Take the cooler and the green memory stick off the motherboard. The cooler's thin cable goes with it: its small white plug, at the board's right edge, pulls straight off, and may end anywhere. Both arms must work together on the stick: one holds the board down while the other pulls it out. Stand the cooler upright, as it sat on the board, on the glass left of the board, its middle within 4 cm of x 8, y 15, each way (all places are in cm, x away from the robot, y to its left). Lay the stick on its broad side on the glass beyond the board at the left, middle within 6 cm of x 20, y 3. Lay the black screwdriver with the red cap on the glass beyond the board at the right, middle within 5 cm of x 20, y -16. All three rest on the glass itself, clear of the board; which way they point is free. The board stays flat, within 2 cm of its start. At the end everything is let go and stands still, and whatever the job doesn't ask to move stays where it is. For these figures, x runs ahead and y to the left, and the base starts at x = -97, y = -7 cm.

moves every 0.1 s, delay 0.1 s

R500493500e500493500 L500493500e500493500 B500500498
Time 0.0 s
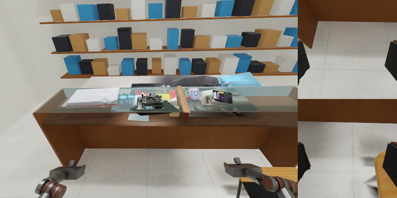C532 R620702381503568573600498498072e620655250 L386702381499569573600501500072e382654250 E500532

R500486499e498486499 L501486500e500486499
R500483499e498482499 L501482499e500482499
R499483499e499482499 L501482499e500482499
R499482499e499483499 L501482500e500482500
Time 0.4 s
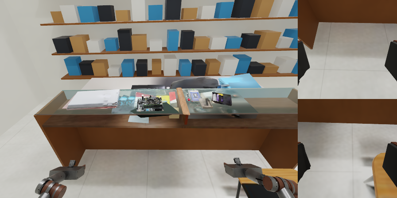C532 R620702381503569573600497499072e620655250 L386702381499569573600501500072e382655250 E500532

R500482499e499483499 L501482500e500482500
R500483499e499482499 L501482500e500482500
R500483499e499482499 L500482500e500482500
R500482499e499482499 L500482500e500482500
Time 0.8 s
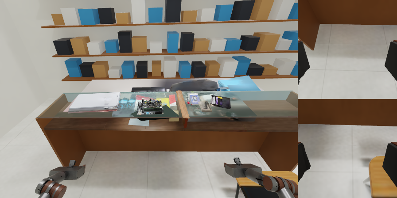C532 R620702381503568573600497499072e620655250 L386702381499569573600501500072e382655250 E500532

R500482499e499483499 L501482500e500482499
R500483499e499483499 L501482499e500483499
R500483499e499482499 L501482500e500482499
R500482499e499482499 L501483500e500482500
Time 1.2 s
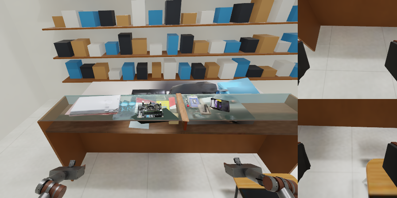C532 R620702381503568573600497499072e620655250 L386702381499569573600501500072e382655250 E500532

R499482500e500482500 L501482500e500482500
R499483500e500482500 L500482500e500482499
R500483499e499482499 L500482499e500482499
R500482499e499483499 L500482500e500482499
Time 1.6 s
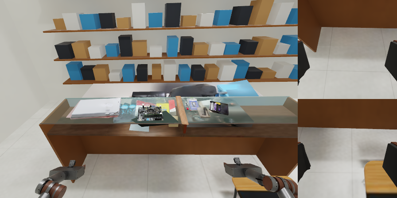C532 R620702381503568573600498499072e620655250 L386702381499569573600501500072e382655250 E500532

R500482500e499483500 L500482500e500483500
R500482500e500482500 L501482500e500482500
R500482500e500482500 L501482500e500482500
R500482499e499482499 L501482500e500482500
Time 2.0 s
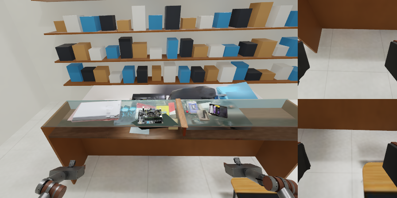C532 R620702381503568573600498499072e620656250 L386702381499569573600501500072e382655250 E500532

R500487499e499486499 L500486500e500486500
R500494500e500493500 L500493500e500493499
Re499497500 Le500497499
Re499497499 Le500497499
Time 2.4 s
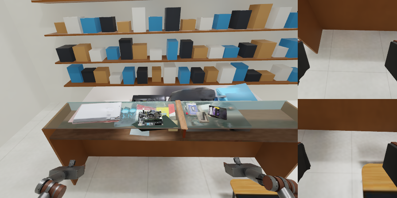C532 R620701381502568573600498499072e620655250 L386702381499569573600501501072e382655250 E500534

Re499497499 Le500497499
Re499497499 Le500497499
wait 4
E500599
E500599
E500553
E500511
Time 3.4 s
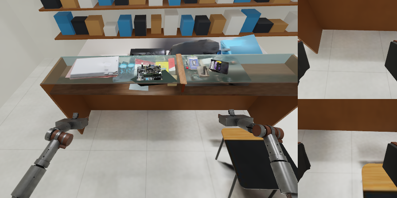C550 R618695379502568573600498500072e620649248 L385696378498569573600501502072e382649247 E500550

hold
hold
R494496496499497499460 L508495497499505501460
R488492493499493499460 L517491495499510502460
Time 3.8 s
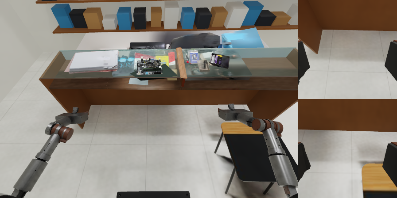C551 R618694379501569573600497501062e620648248 L386695377499569573600501500062e381648247 E500551

R483488491499491499472 L525487493499516504473
R479487489498489498487 L530484491498520505488
R471482485498485497495 L537479490498524506495
R465477481497481497500 L543475488497528507500
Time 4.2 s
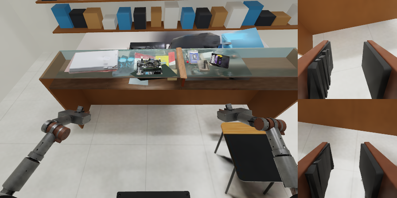C551 R609689375492570570599495516026e626647247 L397689374514571569596507474026e370646249 E500551

R463477480496479497500 L544475487497529507500
R461475479497479497500 L543474489498528507500
R461474479497479497500 L544475488497529507500
R461474479497479497500 L544474488497529507500
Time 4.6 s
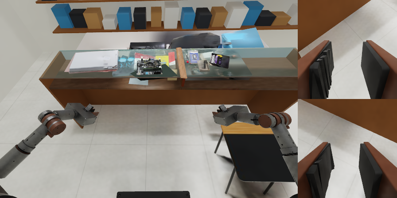C551 R593680365475575560588493546025e636644250 L417679368534577554575513435025e355639263 E500551

R460474480497479497500 L544474488498528507500
R461474480497479496500 L545474489498529506500
R461473481497479497500 L544473489498529506500
R461473480497479497500 L543473489498528507500
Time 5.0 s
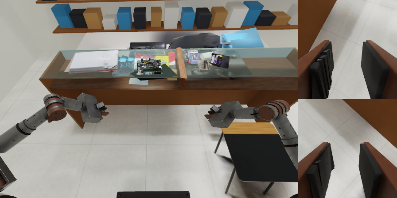C551 R575670355461580545568492573025e641641261 L437668362545583532537515408025e352629286 E500551

R460474480497479497500 L545472490498528507500
R459473481497478497500 L546472489497528506500
R460473480497478497500 L545473488497528506500
R460473480497479497500 L546471490498529506500
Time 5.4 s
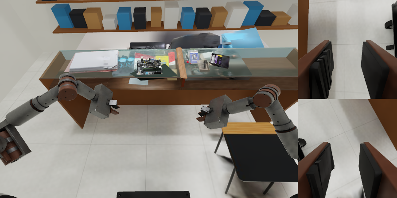C551 R558659345454585526540494591025e638637278 L456658356545589508493512401025e363617308 E500551

R461473482498480498500e478485543 L545472489498528506500
R462474482498480498500e475483541 L547470490498528506500
R469479486498484498500 L541476490498525505500
R474482489498487498500 L536478491498521504500
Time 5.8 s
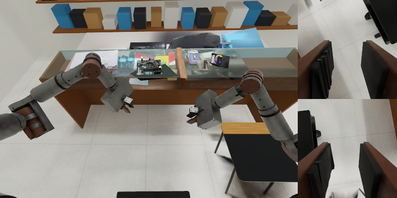C551 R543649336452587508511497599025e628632294 L475647351534593486451505413025e385604325 E500551

R481486490499490499500 L528482493498516504500
R485488493499492499500 L521487495499512503500
R492494497499496499500 L512493497500507501500
R497497500 L503498500e506501498
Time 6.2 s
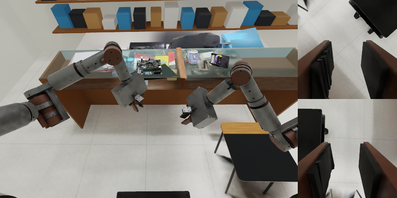C551 R535644332454589499497500600025e620628302 L485641348525594477432500426025e401595330 E500551

Le502504498
hold
hold
hold
